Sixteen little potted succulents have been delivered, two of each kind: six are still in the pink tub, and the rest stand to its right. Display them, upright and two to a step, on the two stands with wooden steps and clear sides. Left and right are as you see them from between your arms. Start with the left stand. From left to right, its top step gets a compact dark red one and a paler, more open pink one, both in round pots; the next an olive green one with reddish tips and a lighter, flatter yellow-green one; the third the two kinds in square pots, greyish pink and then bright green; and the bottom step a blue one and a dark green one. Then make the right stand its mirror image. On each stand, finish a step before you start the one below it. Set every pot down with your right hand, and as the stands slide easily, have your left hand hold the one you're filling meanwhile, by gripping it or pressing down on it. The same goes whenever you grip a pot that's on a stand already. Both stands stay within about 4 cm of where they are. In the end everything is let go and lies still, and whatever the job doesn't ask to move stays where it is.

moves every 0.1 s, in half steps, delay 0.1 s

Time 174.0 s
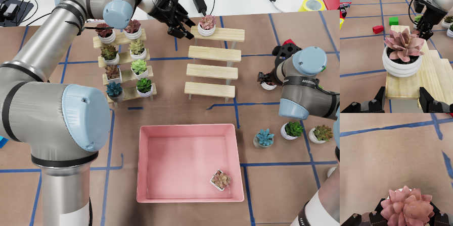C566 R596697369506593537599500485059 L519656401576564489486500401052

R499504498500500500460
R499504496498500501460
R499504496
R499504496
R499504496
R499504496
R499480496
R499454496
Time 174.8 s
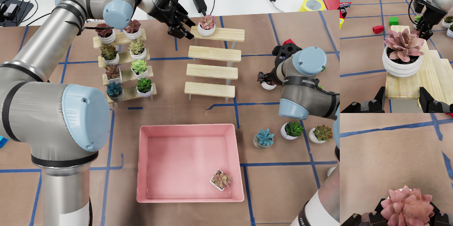C566 R596697370506593537599500485059 L519656401576564489486500401052

R499410496
R500368500
R501340502
R498324501
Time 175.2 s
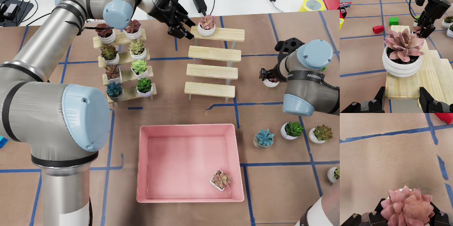C566 R596688369506593536599500485059 L519656401576564489486500401052

R498360501
R484358497
R469358495
R439358493
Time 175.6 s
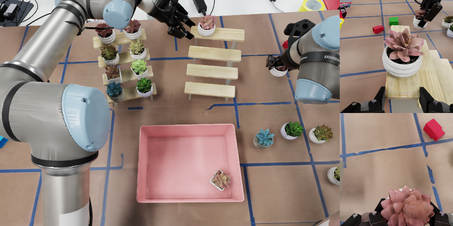C566 R595670369505593536599500485059 L519656401576564489486500401052

R410360489
R421394490
R439428493
R465458495
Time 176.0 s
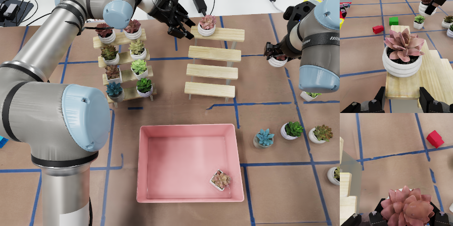C566 R588656369505593536599500485059 L519656401576564489486500401052

R482476497
R491486499
R496490499
R498494501
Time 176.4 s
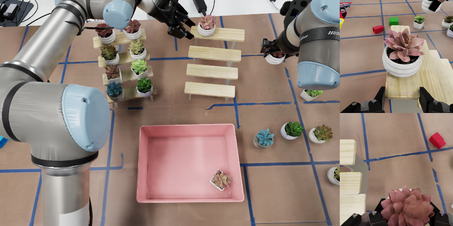C566 R584651368505593536599500485059 L519656401576564489486500401052

hold
hold
hold
hold
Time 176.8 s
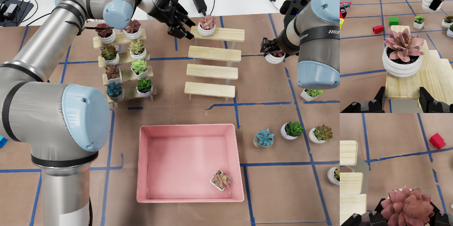C566 R583651368506593537599500485059 L519656401576564489486500401052

hold
R487498517500494500490
R446488560500476500490
R391478611500452500490
R336472648500430500490
R308470660500422500490
R343478625500438500490
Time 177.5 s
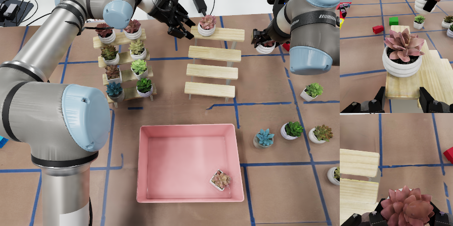C566 R573648379500593537600500501059 L519656401576564489486500401052

R369484595500450500490
R414494558500468500490
R447498532500480500490
R470502516498490501490
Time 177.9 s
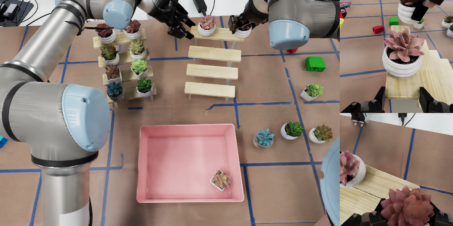C566 R557645392491593537597500524059 L519656401576564489486500401052

R484502508
R492504502
R496504501
R498504501
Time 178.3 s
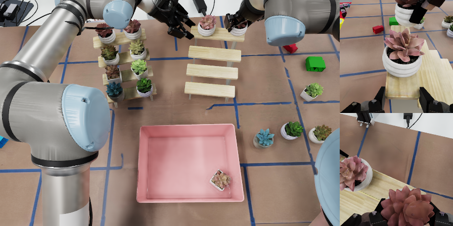C566 R554645394490593536596500527059 L519656401576564489486500401052

hold
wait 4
R498508507
R496518514
R494526521
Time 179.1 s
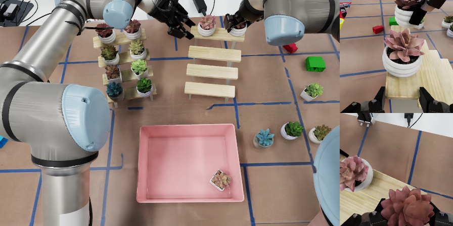C566 R554646394490593535596500527059 L519656401576564489486500401052

R495524523
R497526522
R498526520
R501520515
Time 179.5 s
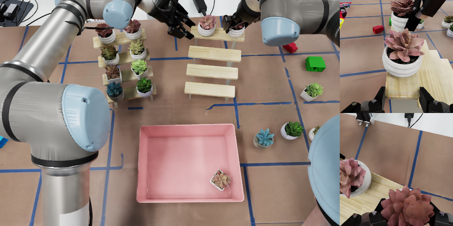C566 R553649396490593535596500527059 L519656401576564489486500401052

R501516510
R500510506502500499518
R501506504502500499518
R501502502502500499518
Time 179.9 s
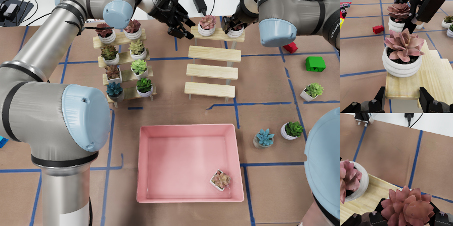C566 R553651398490593536596500527059 L519656401576564489486500401052

R500504500500500500518
R500504500500500500518
hold
hold
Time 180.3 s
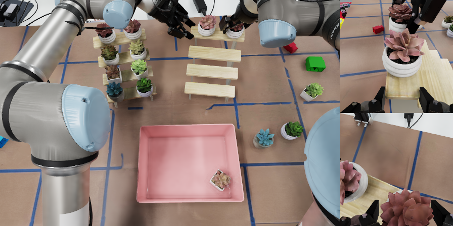C566 R553651398490593536596500527077 L519656401576564489486500401052

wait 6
R505482482
R509466463
R516448446
R519436435
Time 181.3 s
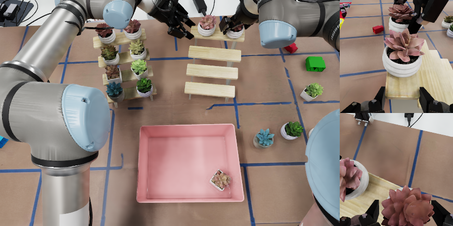C566 R553651396490593536596500527077 L519656401576564489486500401052

R521430430500500500507
R522428427500500500507
R517444444500500500507
R512460460500500500507
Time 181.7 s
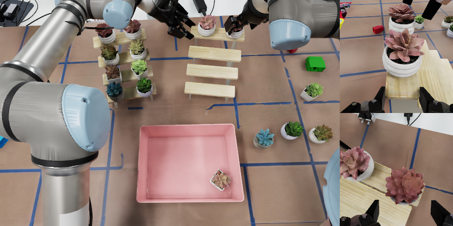C566 R556643388490593536596500527078 L519656401576564489486500401052

R509476476
R504486488
R504492494
R503494497
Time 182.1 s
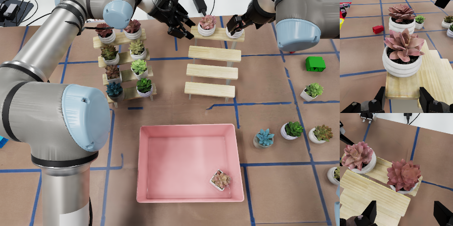C566 R557640385490593536596500527083 L519656401576564489486500401052

R502496499
hold
hold
hold
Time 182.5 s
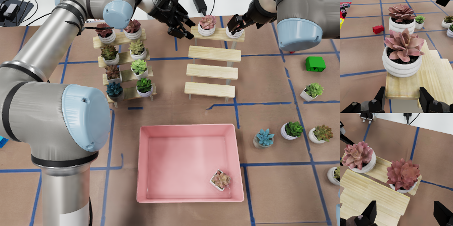C566 R557639384490593536596500527083 L519656401576564489486500401052

hold
R504502499
R517506494498508501500
R537512484496518501500
R560520472494532502500
R587528459490546503500
R612536444489558504500
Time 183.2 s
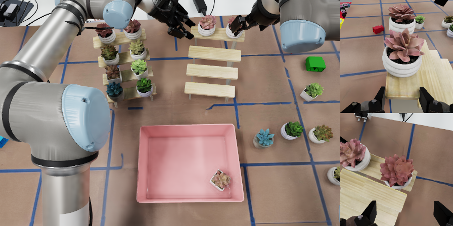C566 R561640383492593535598501521083 L519656401576564489486500401052

R634542429487572504500
R652548410487582504500
R665554393487594504500
R672558376487602504500
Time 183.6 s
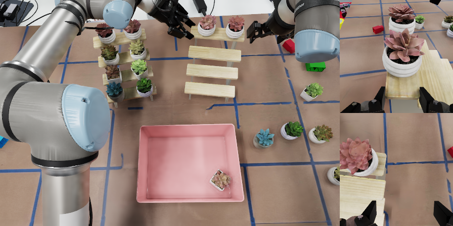C566 R576645375499595531600503493083 L519656401576564489486500401052

R677564360487610504500
R678566343487616504500
R675568327488622502500
R669570314489626499500
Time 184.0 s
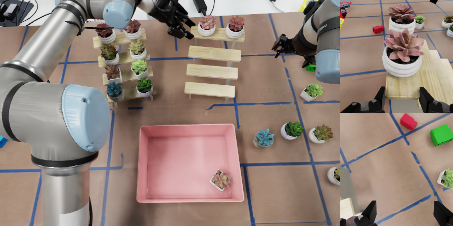C566 R597652359510597523587503450083 L519656401576564489486500401052

R658570301491628497500
R646570292492628494500
R632568286493628492500
R617566285494626489500
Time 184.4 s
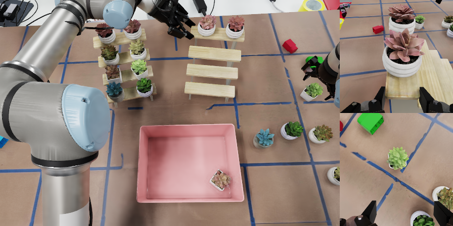C566 R617661336519597511549500413083 L519656401576564489486500401052

R600564286496622489500
R585560289498618486500
R568556297497612484500
R553552308499604484500
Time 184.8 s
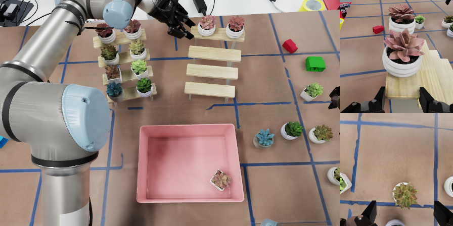C566 R630668310526597497500497400083 L519656401576564489486500401052

R541548322499594484500
R529542339499584484500
R521538358499574484500
R513532380498562486500
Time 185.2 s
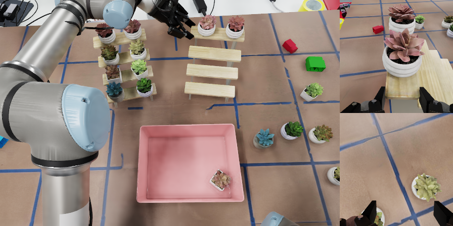C566 R635674288528595485460497408083 L519656401576564489486500401052

R509526405498550488500
R505518433499536492500
R503510457500524494500
R501506477501514496500
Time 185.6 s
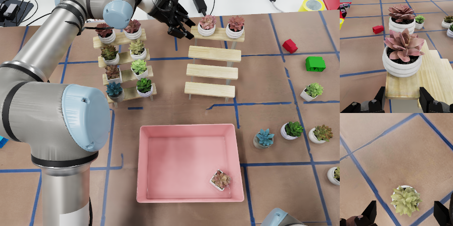C566 R637677276529593478441499419083 L519656401576564489486500401052

R500502487499506498500
R500502494
hold
hold
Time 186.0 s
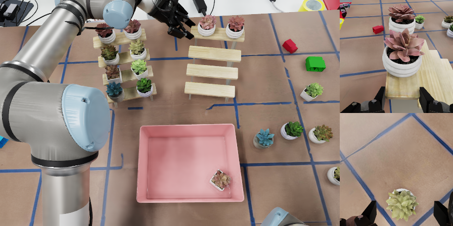C566 R637678274529593477437500422083 L519656401576564489486500401052

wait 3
R501512502
R501524502
R501536502
R501542502
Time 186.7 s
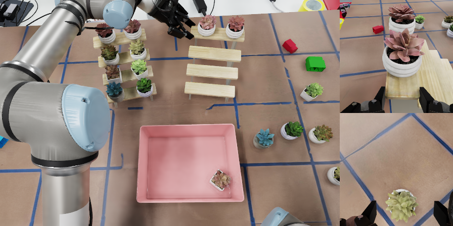C566 R637679273529593476437500422083 L519656401576564489486500401052

R501546502
R501540502
R501542502
R500542500
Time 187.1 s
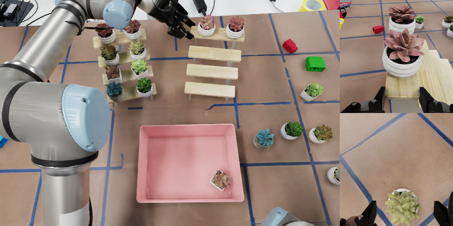C566 R637684274529593476437500422083 L519656401576564489486500401052

R500546500
R500548500
R500550500
R500550500
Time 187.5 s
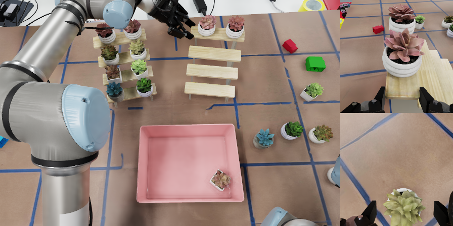C566 R637689274529593476437500422083 L519656401576564489486500401052

R500546500
R500538500
R500532500
R500522500500500500460
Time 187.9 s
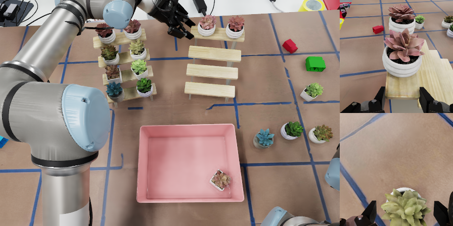C566 R637695274529593476437500422083 L519656401576564489486500401052

R500514500500500500460
R501508502500500500460
R501504502
R499502503500500500460
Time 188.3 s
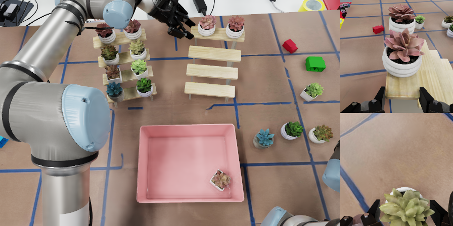C566 R637697274529593476437500422067 L519656401576564489486500401052

R498500501500500500460
R498500501500500500460
R498500501500500500460
hold
